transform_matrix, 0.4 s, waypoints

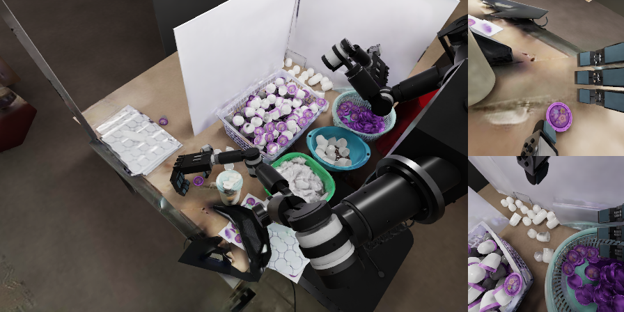R 347 -462 246, 79 2 -61, 61 -1 79, 114, tips -112 -40 144, -161 -173 131, -136 -196 130, -110 -214 123. L 561 362 37, -41 11 -91, 20 98 3, 67, tips -112 56 137, -125 133 137, -99 151 137, -76 172 129. Camera 53 681 1208, 35 -38 -86, -74 -68 0
right matrix: -0.008 0.613 0.790 0.347 1.000 -0.015 0.022 -0.462 0.025 0.790 -0.613 0.246; gripper: 0.114; thumb: -0.112 -0.040 0.144; index: -0.161 -0.173 0.131; middle: -0.136 -0.196 0.130; ring: -0.110 -0.214 0.123
left matrix: -0.892 0.197 -0.407 0.561 0.166 0.980 0.112 0.362 0.421 0.032 -0.907 0.037; gripper: 0.067; thumb: -0.112 0.056 0.137; index: -0.125 0.133 0.137; middle: -0.099 0.151 0.137; ring: -0.076 0.172 0.129

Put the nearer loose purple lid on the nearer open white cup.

right matrix: -0.010 0.614 0.789 0.347 1.000 -0.014 0.023 -0.462 0.025 0.789 -0.614 0.246; middle: -0.136 -0.195 0.131; ring: -0.109 -0.214 0.123
left matrix: -0.891 0.199 -0.407 0.562 0.167 0.979 0.114 0.364 0.422 0.034 -0.906 0.021; gripper: 0.060; thumb: -0.112 0.057 0.136; index: -0.121 0.128 0.136; middle: -0.096 0.147 0.137; ring: -0.073 0.167 0.129
